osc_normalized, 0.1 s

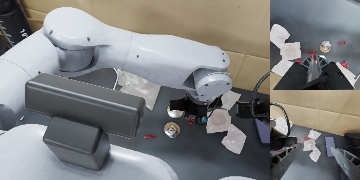R 353 -288 200, 54 16 -83, 28 -96 0, 82. L 340 -140 72, -1 0 -100, -34 94 0, 8. Camera -33 -76 857, 46 13 -88, 27 -96 0

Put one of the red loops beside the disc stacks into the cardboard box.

[0.000, 0.000, 0.000, 0.000, 0.000, 0.000, -0.98, 0.024, 0.163, 0.053, 0.003, 0.000, -0.097, 1.00]
